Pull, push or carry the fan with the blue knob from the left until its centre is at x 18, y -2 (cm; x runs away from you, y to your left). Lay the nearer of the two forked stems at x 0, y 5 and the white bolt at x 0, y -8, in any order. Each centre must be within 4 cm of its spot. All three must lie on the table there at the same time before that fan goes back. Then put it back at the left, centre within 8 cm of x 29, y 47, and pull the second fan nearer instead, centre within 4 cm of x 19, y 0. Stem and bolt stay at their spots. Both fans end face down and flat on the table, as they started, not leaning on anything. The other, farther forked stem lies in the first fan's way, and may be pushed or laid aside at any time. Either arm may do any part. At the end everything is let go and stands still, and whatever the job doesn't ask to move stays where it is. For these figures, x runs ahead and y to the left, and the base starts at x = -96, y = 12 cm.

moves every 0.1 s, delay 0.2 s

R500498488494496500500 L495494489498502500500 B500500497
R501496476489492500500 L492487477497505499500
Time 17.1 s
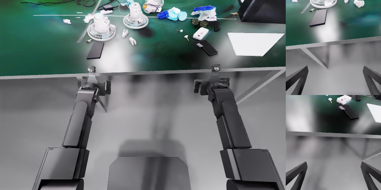C560 R576632349513554583599484495099e579607231 L438632351493553584599514500099e429608233

R506489469489491499500 L485479470498506499500
R508488467489491498500 L479478469498505500500
R505487469489490499500 L482476471499505500500
R505487470489490499500 L485475472499505500500
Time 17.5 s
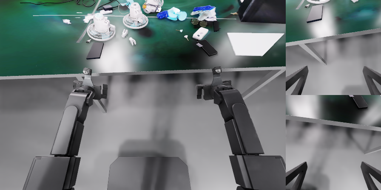C560 R575632340504568573599486508099e585606227 L436630343500559581599512492099e423606227

R507488470489491498500 L485476470498505500500
R506489469489491498500 L485477471498506500500
R506489469489491499500 L485477471498506501500
R506490469489491499500 L484477471498505501500
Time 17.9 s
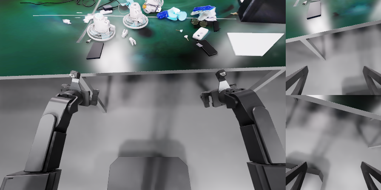C560 R576630327494581558596489525099e594602222 L431623331508563577598509483099e414602218

R506490470489491498500 L486477471498506500500
R505491469488490498500 L486478470498506500500
R505490469488490499500e534476496 L484478470498506501500
R505491469488490499500e539471498 L485479470497506501500
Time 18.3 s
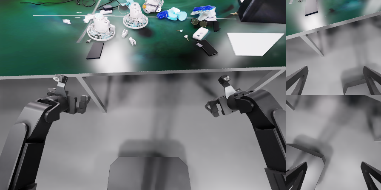C560 R576628314488591540592495539099e602597219 L426616320515567573596506474099e405595209

R504495480493492497500 L486479471497506501500
R500498493498497498500 L487478471498506500500
R496500497e515487504 L488481473498505501500
R496499498e519483506 L489484476497504501500
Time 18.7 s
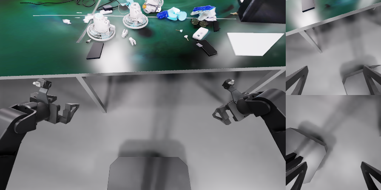C560 R579625305486595527588500548099e613589218 L421610308522571567594503466099e396586200

R500498497500497499500 L493485482498504500500
R499496501 L495490490500503502500
R498498501e514487506 L496492491500502501500
R497499500e517483508 L498491490500502500500
